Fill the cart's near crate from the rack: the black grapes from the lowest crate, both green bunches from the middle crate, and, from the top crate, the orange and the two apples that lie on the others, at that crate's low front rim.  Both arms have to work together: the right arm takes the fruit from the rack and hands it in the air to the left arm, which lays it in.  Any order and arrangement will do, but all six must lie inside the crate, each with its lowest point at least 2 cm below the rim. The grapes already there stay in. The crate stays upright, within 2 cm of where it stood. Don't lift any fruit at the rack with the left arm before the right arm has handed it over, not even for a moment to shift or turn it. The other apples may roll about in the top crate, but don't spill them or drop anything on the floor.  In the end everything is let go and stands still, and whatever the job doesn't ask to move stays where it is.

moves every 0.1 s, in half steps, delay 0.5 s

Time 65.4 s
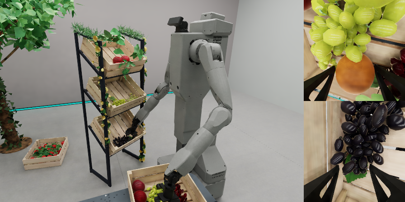C520 R438760675461592503420465550070e530628680 L518735441485597482588521542089e599615497

hold
hold
hold
R500500500500500498460 L504476503
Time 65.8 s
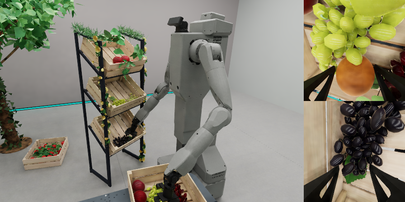C520 R438760675461592503421465550070e530628679 L517735441485597482588521542089e599615497

R500500500500500498460 L505450505
R500500500500500500462 L507420507
R502500500500500500473 L511398492
R502500500500500500475 L507384497499498504500
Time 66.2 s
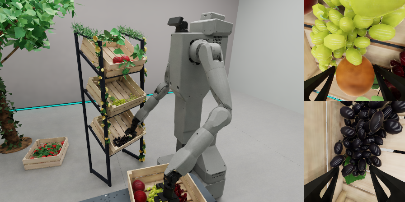C520 R437760674461592502421465550070e530628679 L518735441485597482588521542089e599615497

R500500500500500500476 L504386515505496505500
R504486501500500500476 L496416556519490507500
R510474503 L488442583531484509500
R519454505 L477468598537480512500
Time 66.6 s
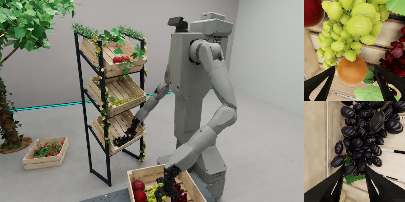C520 R438760674461592502420465550045e530628679 L519726446487598485589519542090e607613494

R533444523 L476486608539478510500
R528434516500502502490 L474490609541478510500
R518428499499506504490 L470488607541478512500
R513428470494508501490 L471486601539478512500
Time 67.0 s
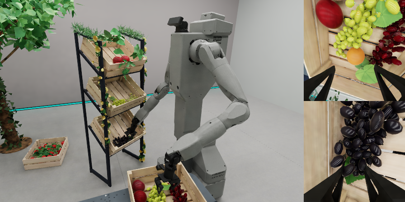C520 R437758672461592502420465549044e532628681 L518706451483598492585518549090e619606489

R507430451490508500490 L471486599539476512500
R506436436484508498490 L470486603539476512500
R509444437482510495490 L472486605539478512500
R516456432479510491490 L472486605541478510500
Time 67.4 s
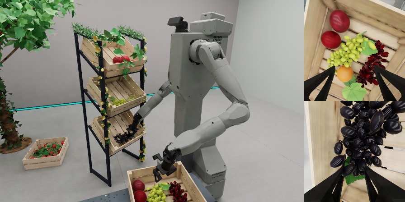C520 R443747672461592502421465550044e543627692 L513702472476596517576507565090e622610496

R520462422477510491490 L472486605541478510500
R527474417473510490490 L469484600539476512500
R525476415469508489490 L470484603539476512500
R527480415465506489490 L470486603541476510500
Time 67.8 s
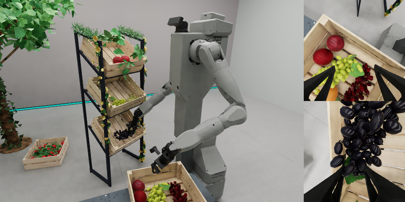C520 R444734663462593498424470557044e551626696 L508699491464586537565494576090e623616506

R524480419465506489490 L470486603541476510500
R524482419465506491490 L469484600541476510500
R529484413463504490490 L471486599539476510500
R534484410460502494490 L471486601539476510500
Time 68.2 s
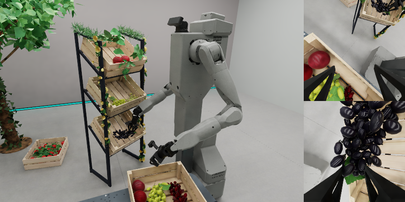C520 R447727648468594485426485566044e554627693 L502696511452570553554476581090e624622520

R535484412460500494490 L471486601541474510500
R537486415460498496490 L445500599535478509500
R537484417462498498490 L421518595531480509500
R536482418462496500490 L441518556518488503500
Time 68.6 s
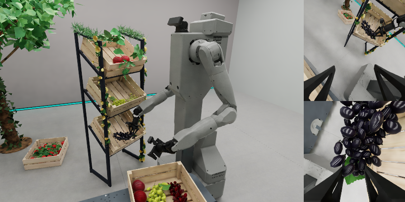C520 R452724633475590464428507569044e557629688 L497692531439549562545457578090e623627538

R543482415462494500490 L461496516506494503500
R543480415463492505490 L488490488
R545476416463492507490 L500500476
R551474413463490507490 L500500488
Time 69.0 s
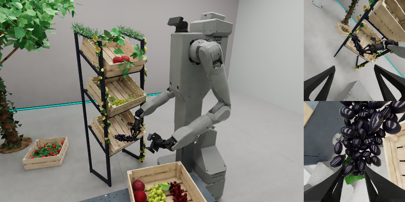C520 R459721615478578441428528564044e561630683 L490692551427529562536439571090e620630556

R551474415464488509490 L497500491
R551470415466488511490 L499500494
R549468416466488513490 L501500496
R530478448479494507490 L501500496
